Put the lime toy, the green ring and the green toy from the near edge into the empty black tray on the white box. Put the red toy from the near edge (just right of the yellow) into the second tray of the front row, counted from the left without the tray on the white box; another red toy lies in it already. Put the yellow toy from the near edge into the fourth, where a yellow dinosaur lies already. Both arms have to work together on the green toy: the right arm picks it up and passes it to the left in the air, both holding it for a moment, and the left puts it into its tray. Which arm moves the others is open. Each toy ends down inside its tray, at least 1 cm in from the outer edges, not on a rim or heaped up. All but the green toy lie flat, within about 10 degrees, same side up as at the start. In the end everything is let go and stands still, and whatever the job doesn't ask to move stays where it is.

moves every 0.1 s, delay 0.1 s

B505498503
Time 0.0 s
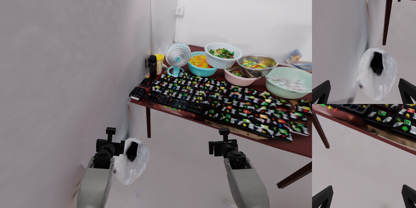C544 R587683363506561579599489501090e579654212 L444683365493560580599514498089e452654213 E500544

R503500499 B509496501
R503500499 B514495501
R503500499 B517493501
R503500499 B518493501
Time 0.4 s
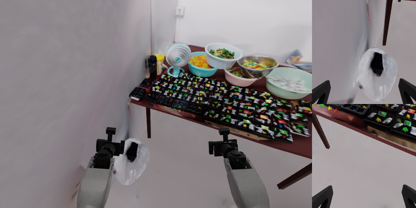C544 R584683364506561579599489501090e576654212 L442684366493560580599514498089e449654214 E500544

R503500499 B519493500
R502500500 B519493500
B519492501
B518492501
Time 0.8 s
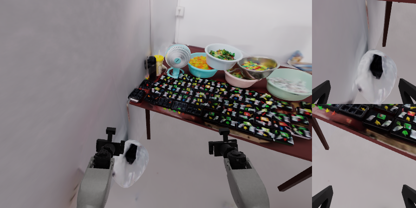C544 R581680367506561579599489501090e574651215 L439681367493560580599514499089e447651215 E500544

B518492500
B518492500
B518493501
B519493501
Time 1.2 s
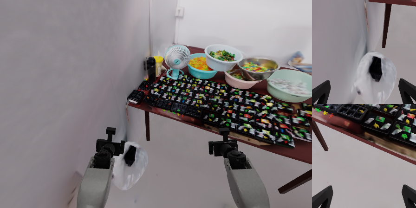C544 R588684362506561579599489501090e581656211 L446685363493560580599514499089e454656211 E500544

B519493501
B519493500
B519492500
B518492501
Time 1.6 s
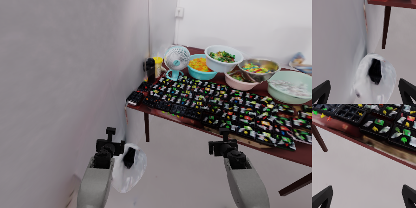C545 R587682364507561579599489500090e577654213 L444683367494560580599514497089e450654215 E500544

B518492501
B518493500
B519493500
B519493501
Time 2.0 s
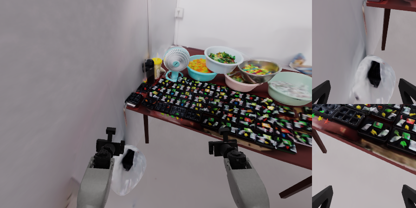C544 R586684365505561579599489502090e579655213 L443684365492560580599514499089e453655213 E500544

B519492501
B519492500
B518492500
B518493501
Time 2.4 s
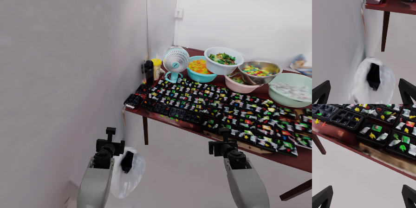C544 R587682367506561579599489501090e579654215 L444683367493560580599514499089e452654215 E500544

B518493501
B519493501
B519493500
B519492500
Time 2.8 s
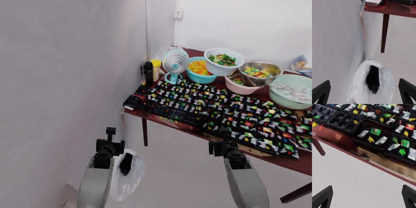C545 R586685363506561579599489502090e579656212 L443685363493560580599514499089e452656211 E500544

B519492501
B518492501
B518492501
B518493501
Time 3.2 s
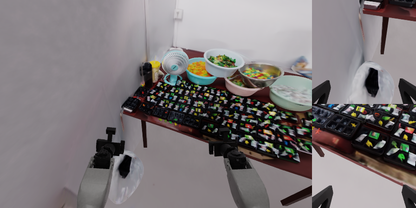C544 R585681366505561579599489502090e578652215 L442682366492560580599514499089e451652214 E500544

B518493500
B519493500
B519493501
B519492501
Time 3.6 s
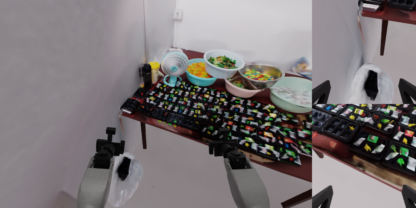C544 R587682366506561579599489501090e578654215 L444683368493560580599514498089e451654216 E500544

B519492500
B519492500
B519492501
B518493501
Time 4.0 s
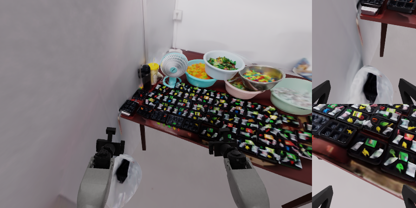C545 R586679363506561579599489500090e577650211 L443680364494560580599514498089e450650212 E500544

B518493500
B518493500
B518493501
B519492501
